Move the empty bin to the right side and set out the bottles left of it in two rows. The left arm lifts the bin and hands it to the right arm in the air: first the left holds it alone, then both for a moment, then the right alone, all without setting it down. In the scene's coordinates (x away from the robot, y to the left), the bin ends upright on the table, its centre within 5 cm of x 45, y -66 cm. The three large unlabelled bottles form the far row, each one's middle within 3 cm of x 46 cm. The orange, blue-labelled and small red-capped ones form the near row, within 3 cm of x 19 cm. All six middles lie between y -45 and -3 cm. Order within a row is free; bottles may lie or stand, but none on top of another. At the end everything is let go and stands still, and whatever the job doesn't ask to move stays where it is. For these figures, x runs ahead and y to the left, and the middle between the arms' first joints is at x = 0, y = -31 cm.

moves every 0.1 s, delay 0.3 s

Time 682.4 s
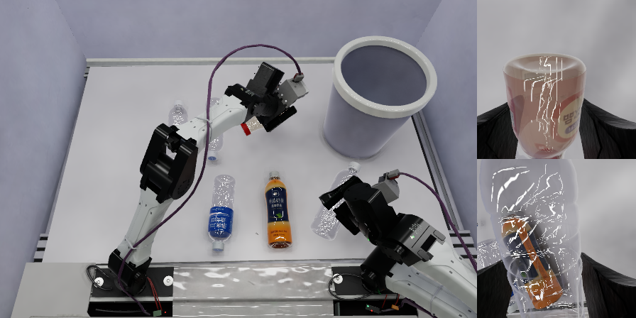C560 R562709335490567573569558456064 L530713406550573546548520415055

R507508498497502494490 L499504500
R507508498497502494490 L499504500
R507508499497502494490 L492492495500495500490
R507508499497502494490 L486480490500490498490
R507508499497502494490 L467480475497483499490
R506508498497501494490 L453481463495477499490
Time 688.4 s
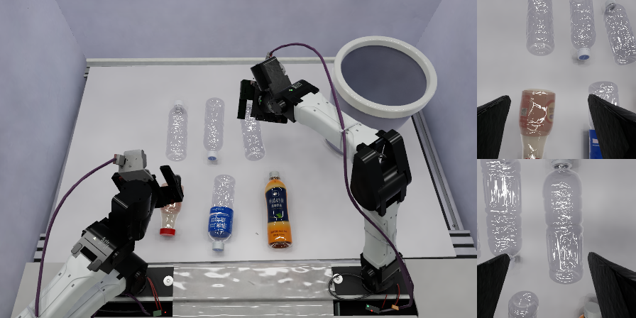C560 R514704400476578558596526505086 L455697349510536593597474500085

R503490495 L501504500497500502500
R503490495 L501504500497500501500
R503490495 L501504500497500501500
R503490495 L501503500
R503490496
R501493498
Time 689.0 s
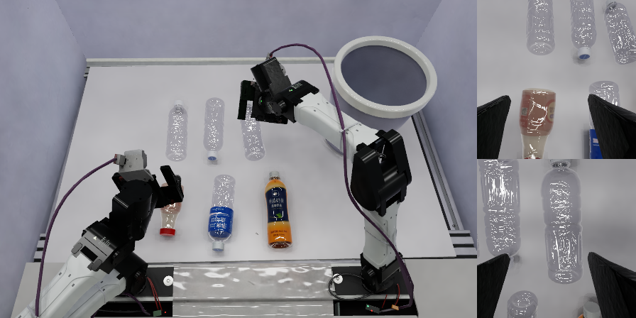C560 R514704399476578558596526505086 L455698349510537592597475500085

R501498499
R500504499
R500505499 L501497500
R500505499 L501496500
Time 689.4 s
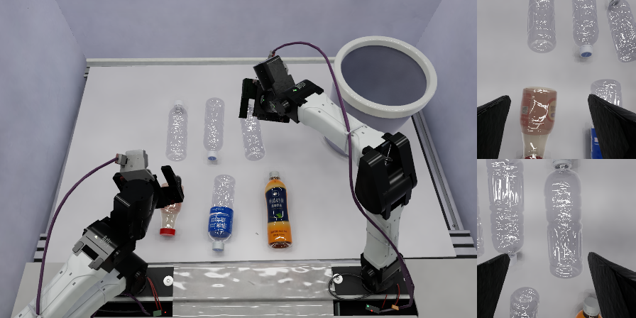C560 R515700399475576560596528505086 L455699348509538592597476501085

R500505500 L501497500
R500505500 L500498500
R500505500 L500498500
R500505499 L500498500
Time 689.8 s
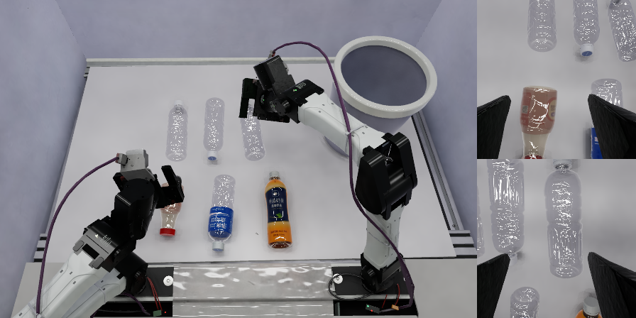C560 R515700399475576560596528505086 L455699348509539592597475501085

R500505499 L501498500
R500505500 L501498500
R500505500 L500498500
R500504500 L500498500
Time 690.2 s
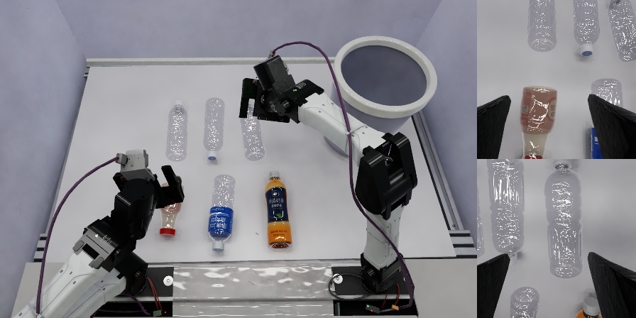C560 R515700399475576560596528505086 L455699348509539592597476501085

R500505500 L500498500
R500505500 L501498500
R500505500 L501498500
R500505500 L501498500
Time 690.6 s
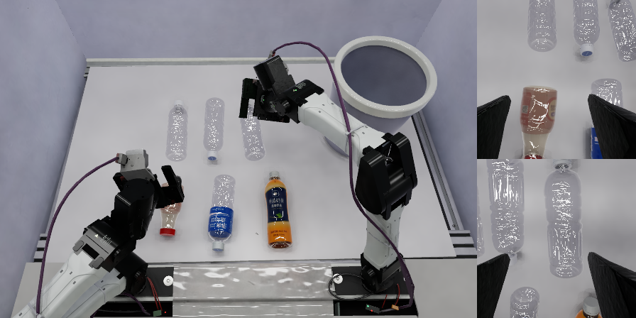C560 R515700399475576560596528505086 L455699348509539592597476501085

R500504500
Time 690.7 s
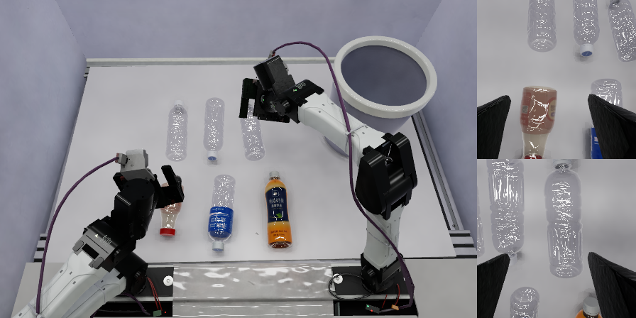C560 R515700399475576560596528505086 L455699348509539592597475501085

done
